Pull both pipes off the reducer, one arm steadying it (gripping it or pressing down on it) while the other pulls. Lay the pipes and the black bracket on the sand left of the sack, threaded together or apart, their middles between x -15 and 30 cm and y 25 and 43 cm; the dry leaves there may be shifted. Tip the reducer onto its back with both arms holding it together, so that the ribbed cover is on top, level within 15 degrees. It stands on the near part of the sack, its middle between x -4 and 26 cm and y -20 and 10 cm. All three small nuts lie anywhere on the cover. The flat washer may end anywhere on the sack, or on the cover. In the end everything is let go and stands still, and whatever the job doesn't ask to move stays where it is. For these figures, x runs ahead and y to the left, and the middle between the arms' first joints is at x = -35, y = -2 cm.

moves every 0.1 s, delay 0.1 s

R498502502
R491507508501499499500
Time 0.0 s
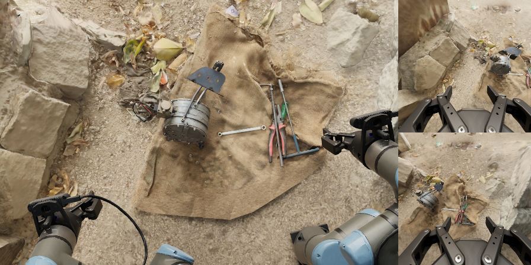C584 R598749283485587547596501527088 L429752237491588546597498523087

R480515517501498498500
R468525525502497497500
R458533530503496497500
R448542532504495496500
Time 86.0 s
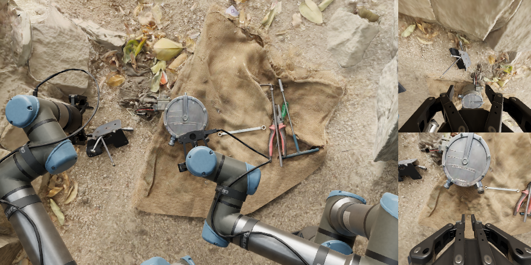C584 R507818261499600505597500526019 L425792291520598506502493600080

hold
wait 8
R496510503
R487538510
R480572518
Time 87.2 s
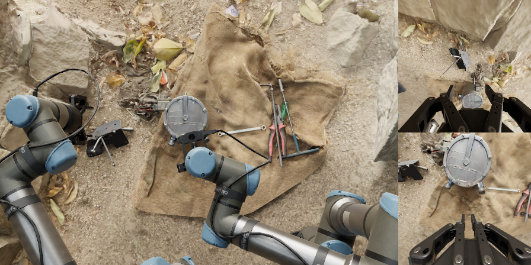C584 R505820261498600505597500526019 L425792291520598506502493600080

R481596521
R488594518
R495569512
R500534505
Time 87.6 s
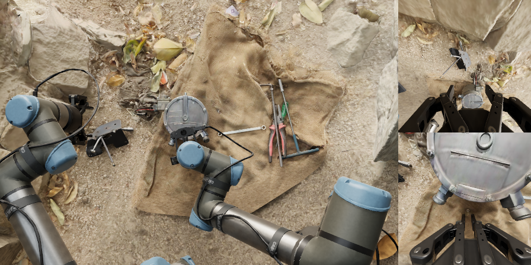C584 R499850268498600505597500526019 L425792291520598506502493600080

R501510501
R502502500
R502501500
R502501500
R502501500
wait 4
R500501500
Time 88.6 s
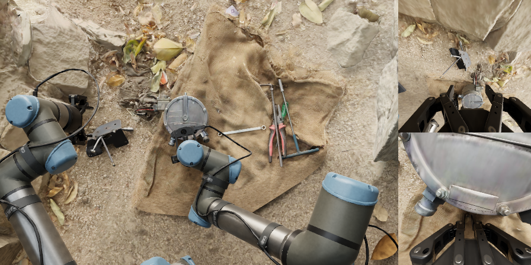C584 R499855269499600505597500526019 L425792291520598506502493600080

R500502500
R500503500
R500503500
R499502500
R499502500
R499502500
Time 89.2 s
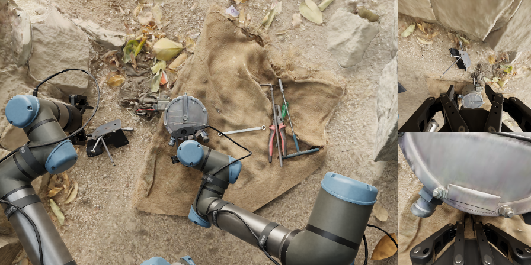C584 R499856268499600505597500526019 L425792291520598506502493600080

R499502500
R500502500
R500502500
R500502500
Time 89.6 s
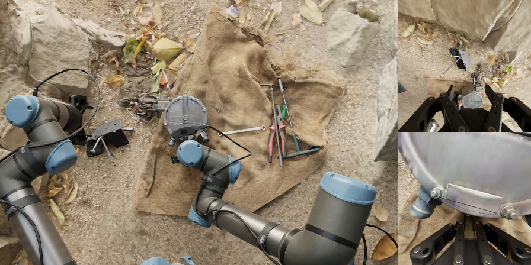C584 R499857268499600505597500526019 L425792291520598506502493600080

R499502501
R499502501
R499502500
hold
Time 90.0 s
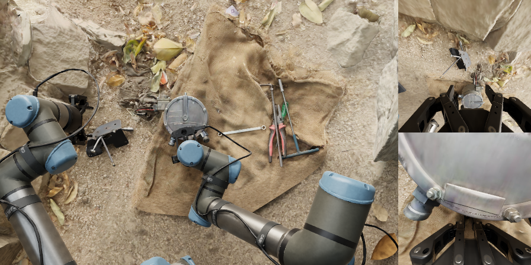C584 R499858269499600505597500526019 L425792291520598506502493600080

R499501500
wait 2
R499501500
hold
R500502500
hold
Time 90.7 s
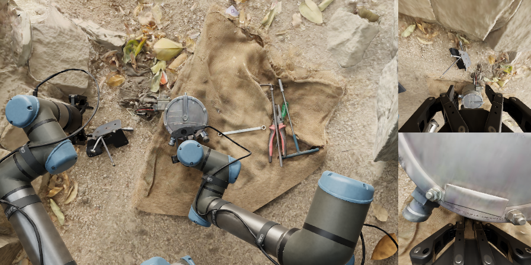C584 R499858269499600505597500526019 L425792291520598506502493600080

R500500500
hold
R500499500
R500498501
hold
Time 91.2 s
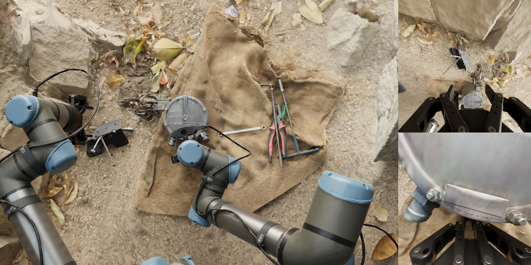C584 R499858269499600505597500526019 L425792291520598506502493600080

hold
hold
hold
R500499500500500500481
R500499500500500500481
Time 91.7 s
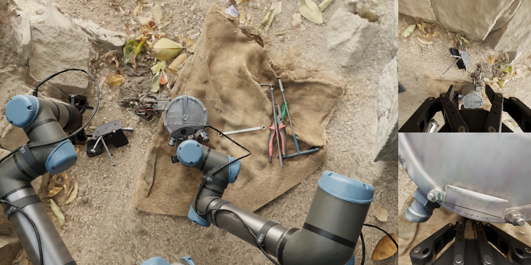C584 R499858269499600505597500526019 L425792291520598506502493600080

R500500500500500500481
hold
hold
hold
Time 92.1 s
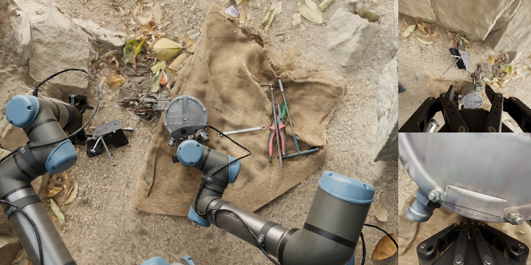C584 R499858269499600505597500526000 L425792291520598506502493600080

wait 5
R500494500
R500488499
R500465501
R500447503
R500434509
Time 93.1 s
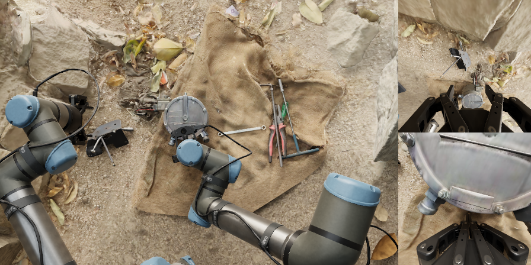C584 R499851269499600505597500526000 L425792291520598506502493600080

R501436513
R501436516
R500436516
R500458510
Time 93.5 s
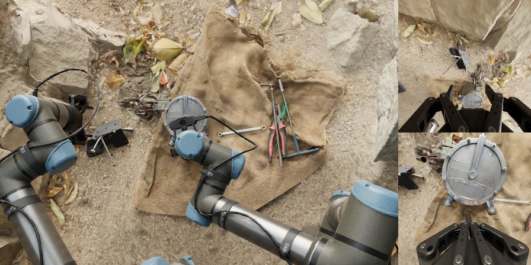C584 R499828273499600505597500526000 L425792291520598506502493600080

R500481504
hold
hold
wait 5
R500498500500500500516
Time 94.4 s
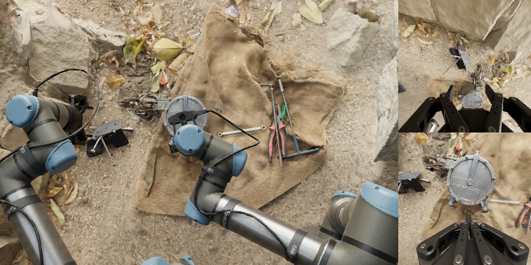C584 R499820275499600505597500526000 L425792291520598506502493600080

R500495500500500500516
R500496500500500500516
R499497500
hold
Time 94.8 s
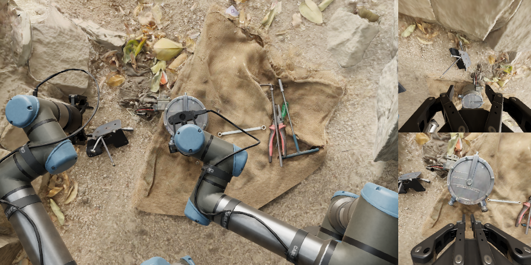C584 R500819275499600505597500526016 L425792291520598506502493600080

hold
R499505496
R500520483501500501500
R504541466503500501500
R511557452504500500500
R519564445505500500500
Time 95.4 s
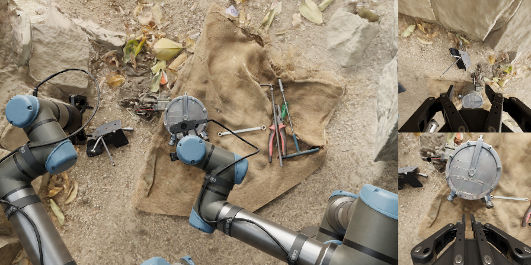C584 R500829267498600507597500526016 L425792291520598506502493600080

R526562445504500501500
R531555450504500502500
R530542461503500501500
R522526475
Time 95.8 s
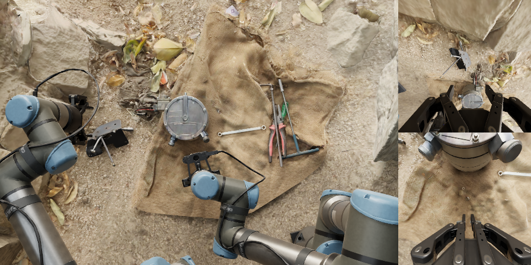C584 R510850248497599512597500526016 L425792291520598506502493600080

R510511490
R502502498
hold
hold
